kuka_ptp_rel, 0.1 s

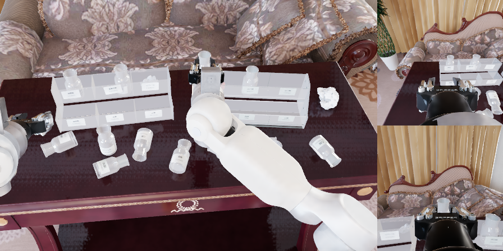R joints 2 68 -29 81 72 -23 52, 805 -80 183, 98 -1 -21, -1 -100 0, 31. L joints 113 17 -85 -120 -124 20 -51, 582 323 202, 84 7 -53, 9 -100 1, 54. Camera -3 -11 838, 65 -2 -76, -2 -100 1

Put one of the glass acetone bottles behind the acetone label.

R: PTP_REL {A1 -0.65, A2 0.01, A3 -0.27, A4 -0.24, A5 -0.54, A6 0.78, A7 -0.33}
R: GRIP(0.0)
L: GRIP(54.2)
